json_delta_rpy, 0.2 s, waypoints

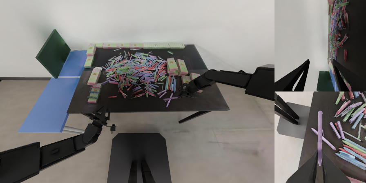R 492 -273 77, -9 44 -89, 98 21 1, 10. L 392 202 136, 93 -35 7, 7 -1 -100, 63. Base. Camera 217 25 626, 50 0 -87, 0 -100 0

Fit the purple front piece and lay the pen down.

{"right": {"position": {"x": 0.9, "y": -26.0, "z": -7.5}, "rotation": {"roll": -0.1, "pitch": 0.2, "yaw": 0.6}, "grip": 0.03}, "left": {"position": {"x": 0.0, "y": 0.1, "z": 0.0}, "rotation": {"roll": 0.1, "pitch": 0.0, "yaw": 0.0}, "grip": 0.64}}
